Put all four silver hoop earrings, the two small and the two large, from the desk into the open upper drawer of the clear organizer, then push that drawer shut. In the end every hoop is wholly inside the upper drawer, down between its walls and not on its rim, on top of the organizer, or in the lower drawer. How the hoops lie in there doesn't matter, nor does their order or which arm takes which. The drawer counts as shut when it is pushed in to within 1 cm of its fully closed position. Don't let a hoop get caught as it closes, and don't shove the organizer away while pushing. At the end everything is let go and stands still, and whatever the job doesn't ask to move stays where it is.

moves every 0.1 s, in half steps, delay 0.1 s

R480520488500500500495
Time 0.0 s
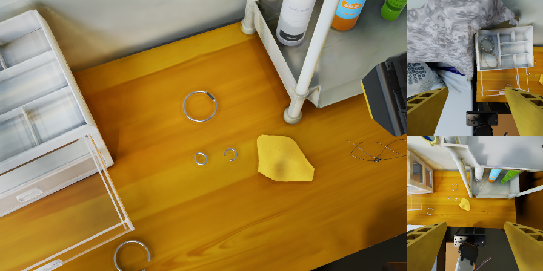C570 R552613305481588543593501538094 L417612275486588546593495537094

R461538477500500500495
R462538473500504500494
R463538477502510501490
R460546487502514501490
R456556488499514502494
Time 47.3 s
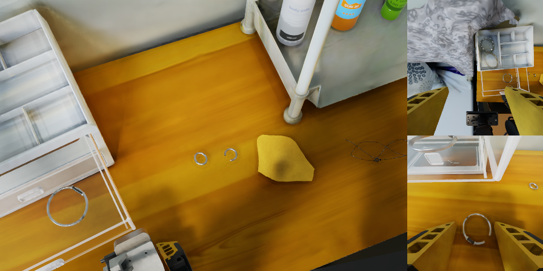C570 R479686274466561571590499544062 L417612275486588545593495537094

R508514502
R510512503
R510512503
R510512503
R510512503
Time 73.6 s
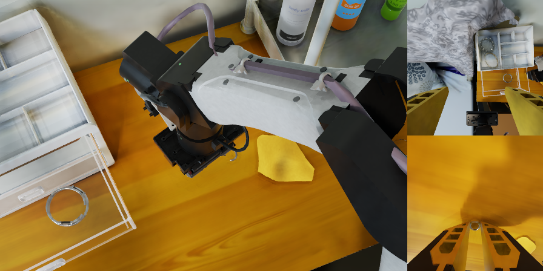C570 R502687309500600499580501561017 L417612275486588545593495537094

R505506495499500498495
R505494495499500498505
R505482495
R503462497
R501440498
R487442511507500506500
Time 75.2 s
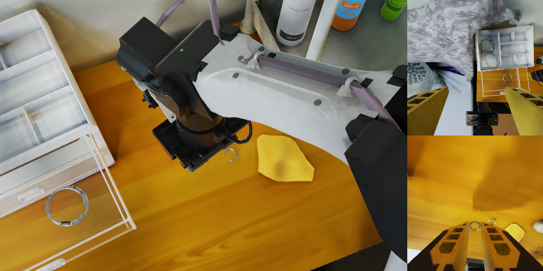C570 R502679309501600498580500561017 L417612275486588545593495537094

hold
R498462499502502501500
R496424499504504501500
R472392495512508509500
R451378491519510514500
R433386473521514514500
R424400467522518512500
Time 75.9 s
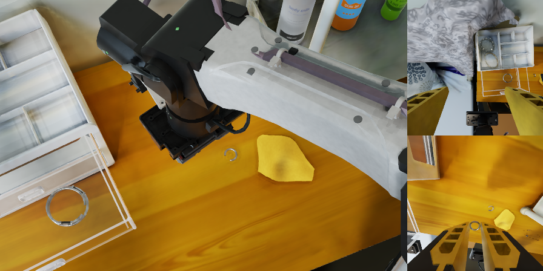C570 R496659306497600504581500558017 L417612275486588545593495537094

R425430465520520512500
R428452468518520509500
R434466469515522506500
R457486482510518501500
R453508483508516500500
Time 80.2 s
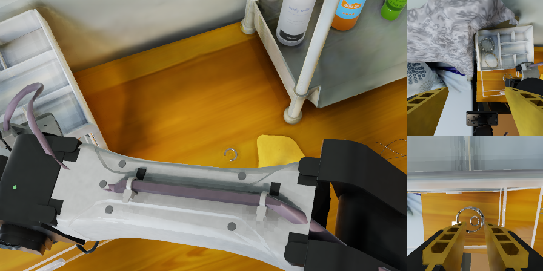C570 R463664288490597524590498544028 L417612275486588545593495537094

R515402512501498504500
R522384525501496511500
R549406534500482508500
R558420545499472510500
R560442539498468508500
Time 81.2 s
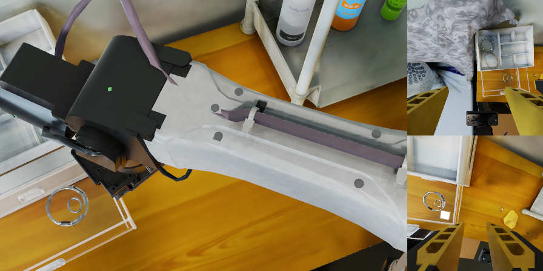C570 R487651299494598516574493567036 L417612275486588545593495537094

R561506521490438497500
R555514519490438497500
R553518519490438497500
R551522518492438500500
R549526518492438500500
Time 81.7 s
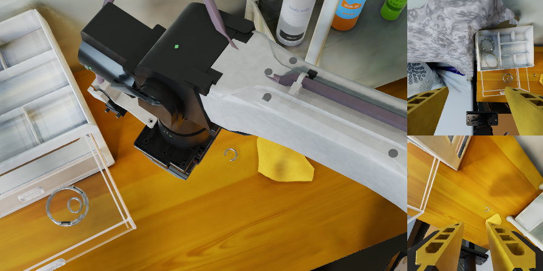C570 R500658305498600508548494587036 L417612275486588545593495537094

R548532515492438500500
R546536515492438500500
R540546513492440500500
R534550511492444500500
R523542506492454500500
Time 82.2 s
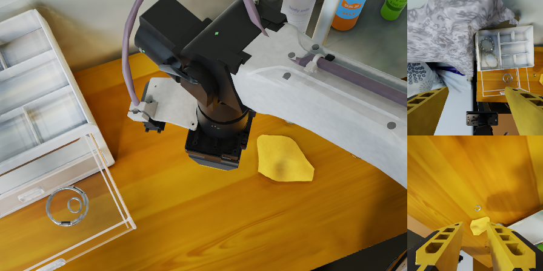C570 R510669310501600504517496598036 L417612275486588545593495537094

R516544502490464499500
R506540500491474502500
R505538497493482502500
R505530495493486502500
R505524497493490502500
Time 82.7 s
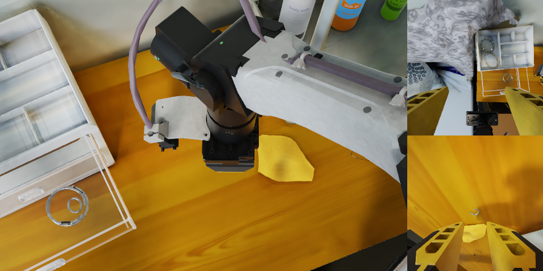C570 R512677311503600502502498600036 L417612275486588545593495537094

R502520499493492502500
R502518499495492505500
R502516499495494505500
R504516499495494503500
R502516499495494503500
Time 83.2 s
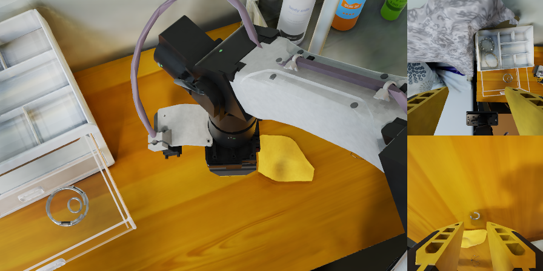C570 R513681311504600501498499600036 L417612275486588545593495537094

R502510499495496503500
R502504499495498503500
R500500500495498505500
R500500500495498505500
R502508499495498505496
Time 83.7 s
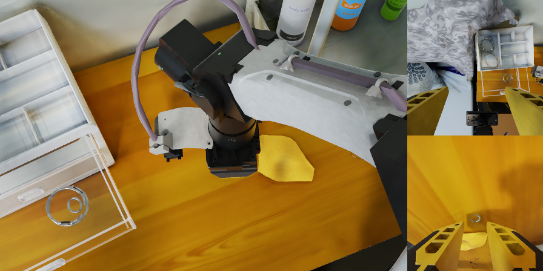C570 R513683311504600501496500600036 L417612275486588545593495537094

R503512497495500505500
R504512495
R502514494
R501516496
R501512496
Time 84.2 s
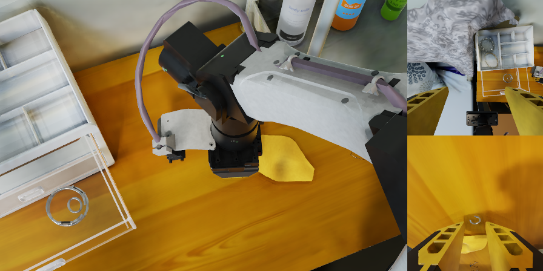C570 R513685311504600500497500600033 L417612275486588545593495537094

R501512496
R499514498
R499512496
R502506494
R502506494
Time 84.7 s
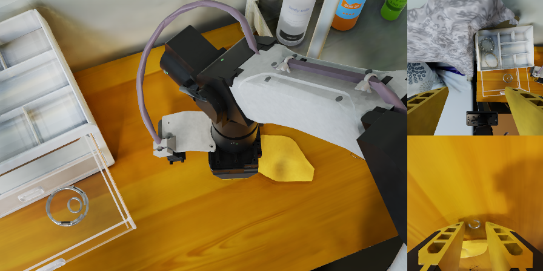C570 R513687311504600500497500600033 L417612275486588545593495537094

R502506494
R502506494
R502506494
R502506494
R502506494
R502506494
R502506494
R502506494
R502506494
R502506494
R502506494497498503495
R502506494497498503495
R501506496498500501490
R503506497498500501490
R502506499498500501490
R505506497498500499490
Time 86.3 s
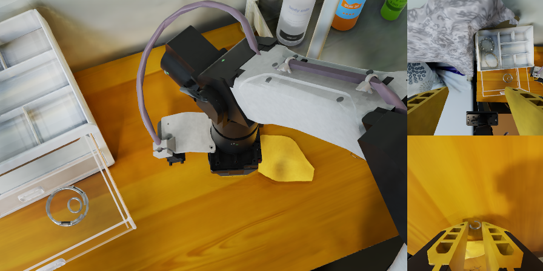C570 R513687311502600499496501600019 L417612275486588545593495537094

R504506499498500499491
R504506499498500499495
R504506499498500499495
R506494500498500499495
R504482499498500499505
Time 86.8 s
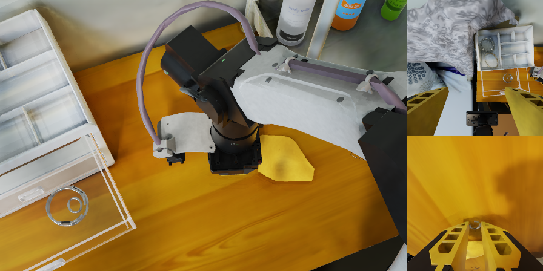C570 R513687311502600499496501600018 L417612275486588545593495537094

R504462499
R501440502
R490442514505500505500
R478448527511500511500
R481458524511500511500
R485464519510500509500
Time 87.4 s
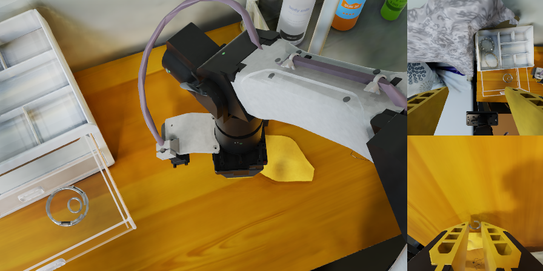C570 R515684308506600495496505600018 L417612275486588545593495537094

R485464519510500509500
R485464519508500508500
R487470517508500508500
R492482512505500505500
R497494503
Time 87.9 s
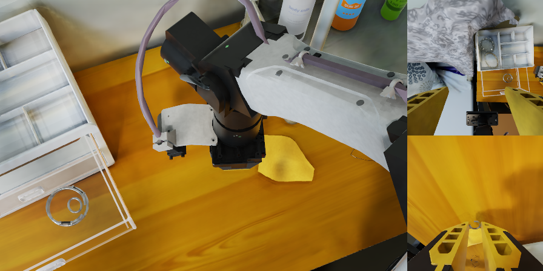C570 R514680311502600499496501600018 L417612275486588545593495537094

hold
hold
hold
R495464496499506502500
R491428495501512502500
R471406494506528510500
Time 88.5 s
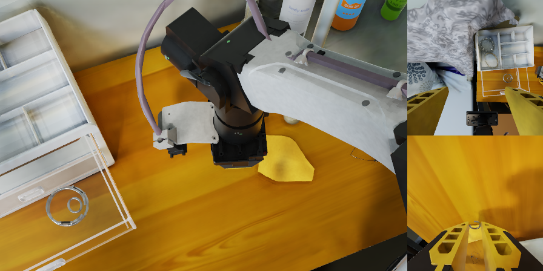C570 R514675310504600497497503600018 L417612275486588545593495537094

R455404492511540513500
R445422481508548515500
R439436473505552514500
R438448471505556514500
R438454471505558512500
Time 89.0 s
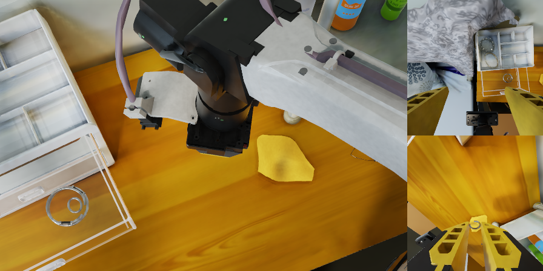C570 R505658308496600505522496598018 L417612275486588545593495537094

R438458469505558512500
R439460471505560512500
R439468473505560512500
R439474473506562510500
R437484472504562507500
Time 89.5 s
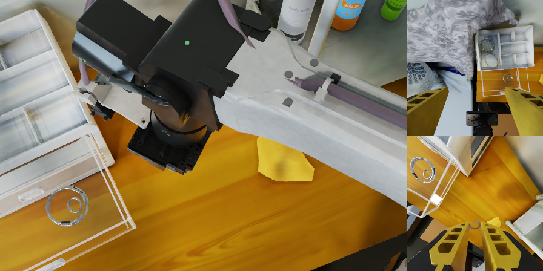C570 R492648301488599510551497586018 L417612275486588545593495537094

R435492474505562505500
R431506473505562504500
R427512472505562504500
R423516471505560504500
R423518471507558506500
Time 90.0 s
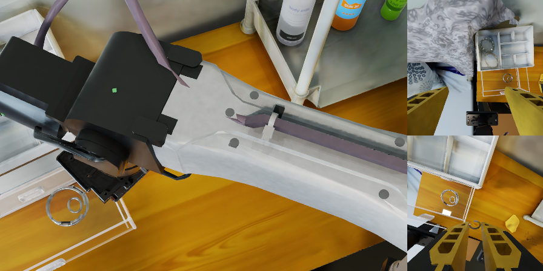C570 R476645294486597517575499566018 L417612275486588545593495537094

R441518480507548504500
R445534481506538502500
R445548483506532500500
R442560478505526497500
R459550485505518497500
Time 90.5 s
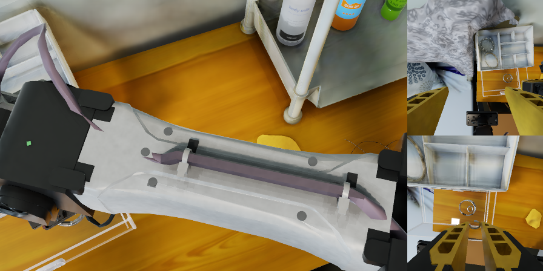C570 R464649288487597522587501549018 L417612275486588545593495537094

R477548494505514497500
R487548503506510500500
R494558500505506495500
R507568496503504488500
R510564494503504488500
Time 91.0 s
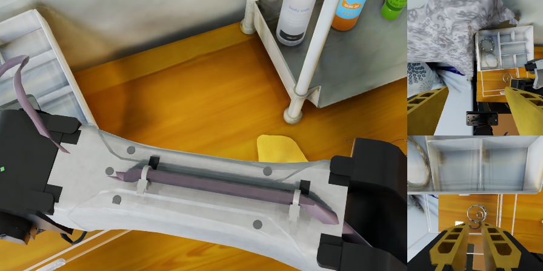C570 R460653288484596523589504545018 L417612275486588545593495537094

R510560494503502488500
R510558494503502488500
R510556494503502488500
R510556494503502488500
R510556494503502488500
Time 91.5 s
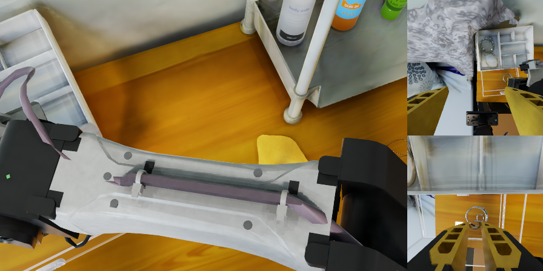C570 R459657288484596523589504545018 L417612275486588545593495537094

R510552492501502488500
R510546492502502486500
R510544492501502488500
R510542494503502488500
R510540492503502488500
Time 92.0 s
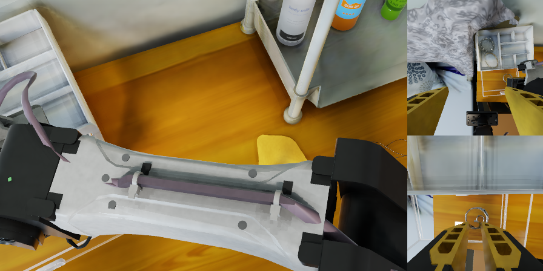C570 R459659288484596523589504545018 L417612275486588545593495537094

R510540492503502488500
R507534496503502490500
R506522500502502494500
R501508502
hold
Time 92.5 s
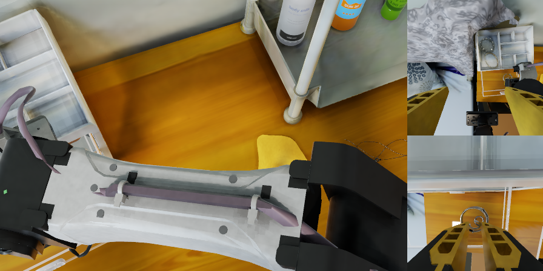C570 R461664287489596524590499544018 L417612275486588545593495537094

hold
hold
hold
R501500498500500500514
R501500498500500500512
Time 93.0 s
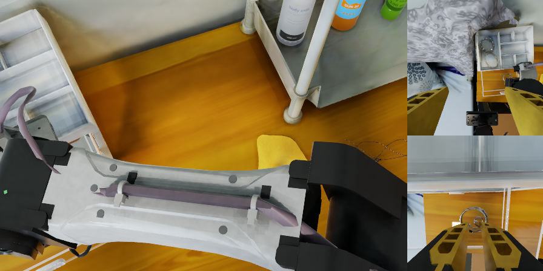C570 R461664287489596525590499544023 L417612275486588545593495537094

R500500500500500500507
hold
hold
hold
R501466498
R501432498
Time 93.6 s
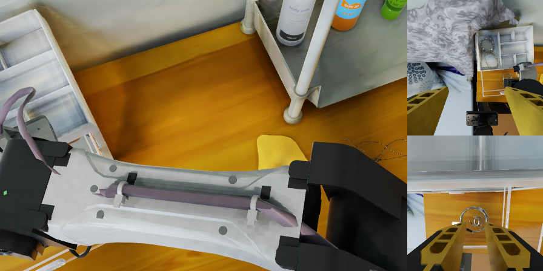C570 R461664287490596525590498544030 L417612275486588545593495537094

R508404471507500506495
R507390444512500516495
R523416423518500519490
R525430424524502527490
R536456437524506525490
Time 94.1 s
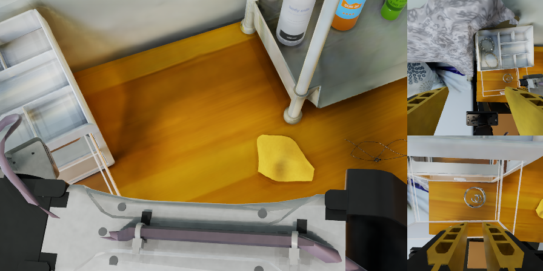C570 R465652274488595530588496547017 L417612275486588545593495537094

R532476459521508516492
R523496484515508512493
R513506499513508514500
R512508503509506511500
R510504501508504508500
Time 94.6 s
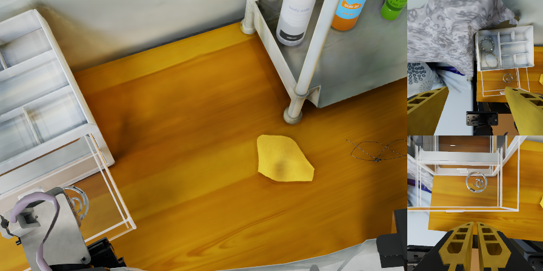C570 R469657268484590540589496545005 L417612275486588545593495537094

R506496500506504510500
R506492502506502510500
R506490502506502510500
R504490501504502509500
R504488499504502509500
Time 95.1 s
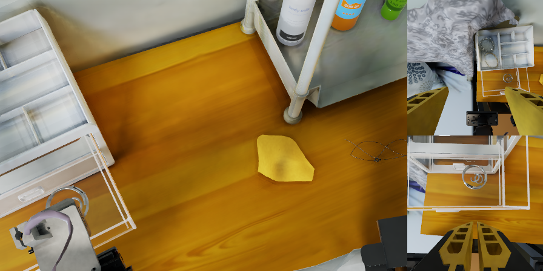C570 R470662267484589542589495544005 L417612275486588545593495537094

R504488499504502509500
R504484501504500509500
R501478502502500509500
R501474502502500509500
R499472502502500509500
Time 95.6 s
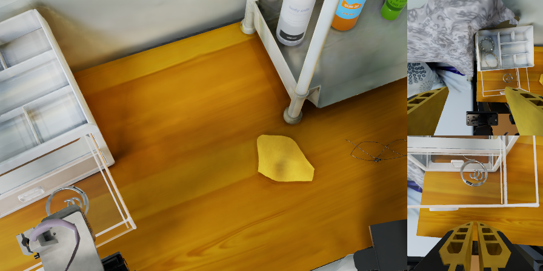C570 R470664267483589543590495544005 L417612275486588545593495537094

R499472502502500509500
R499472502500500508500
R499476502500500506500
R499488502
R499496502
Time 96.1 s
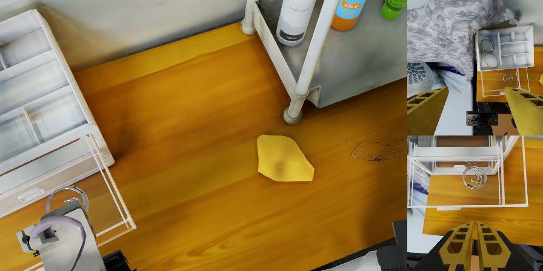C570 R470661267480588544590498544005 L417612275486588545593495537094

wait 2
R494498515
R486498529
R478498542
R468498556
R461500560
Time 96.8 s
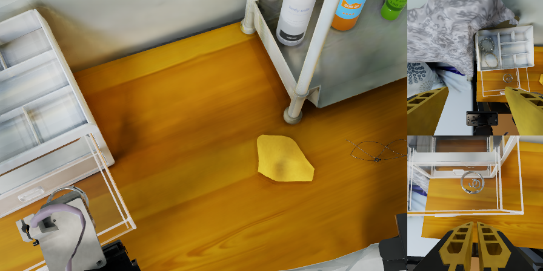C570 R469660272480587545590498543005 L417612275486588545593495537094

R457506559
R457510559
R458510561
R458510561
R459510559
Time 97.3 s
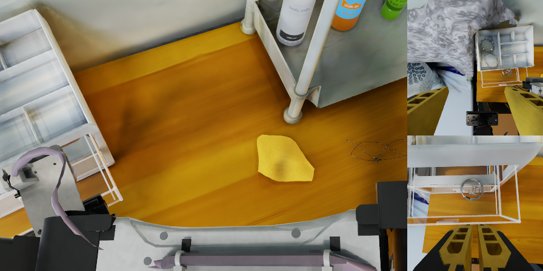C570 R463659284480587545590499543005 L417612275486588545593495537094

R468510541
R469510537
R470510533
R472510534
R475510532
